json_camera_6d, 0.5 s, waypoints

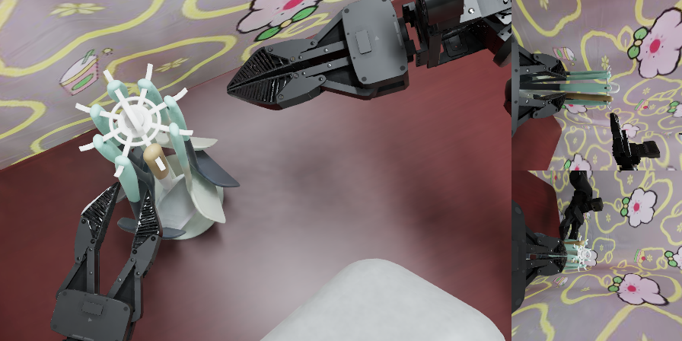R -17 -81 631, -94 25 22, -21 -96 18, 0. L -142 29 723, 23 -95 20, 97 23 -3, 30. Camera 1017, 0 -21 -98
{"right": {"position": [-0.017, -0.081, 0.631], "rotation": [-0.256, -0.126, -0.959, -0.208, -0.961, 0.182], "gripper": 0.000}, "left": {"position": [-0.142, 0.029, 0.723], "rotation": [0.013, -0.203, -0.979, 0.972, 0.231, -0.035], "gripper": 0.030}}

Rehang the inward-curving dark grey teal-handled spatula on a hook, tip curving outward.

{"right": {"position": [-0.031, -0.038, 0.628], "rotation": [-0.192, -0.196, -0.962, -0.009, -0.980, 0.201], "gripper": 0.000}, "left": {"position": [-0.138, 0.026, 0.725], "rotation": [0.011, -0.203, -0.979, 0.970, 0.238, -0.038], "gripper": 0.000}}
